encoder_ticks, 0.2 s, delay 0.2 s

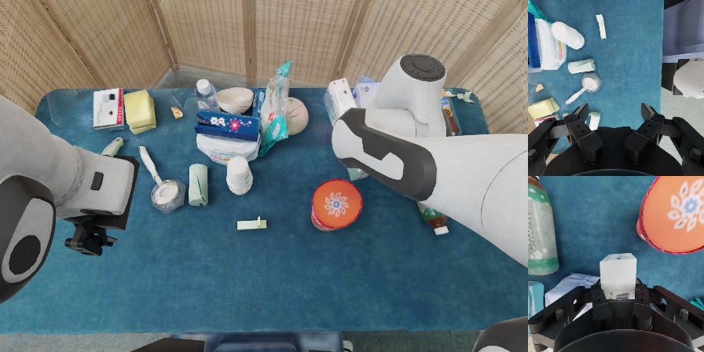R joints -3 18 5 -122 -2 139 124, 573 -225 118, -1 0 -100, -26 96 0, 38. L joints 1 -42 0 -153 1 113 45, 337 255 314, 4 1 -100, -100 0 -4, 85. Camera 220 1 830, 37 2 -93, 7 -100 1
2018,2250,2109,662,2021,3630,3457,38,2054,1574,2048,310,2055,3335,2565,85

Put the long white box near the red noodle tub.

2011,2226,2115,665,2022,3603,3381,0,2054,1574,2048,310,2055,3335,2565,85
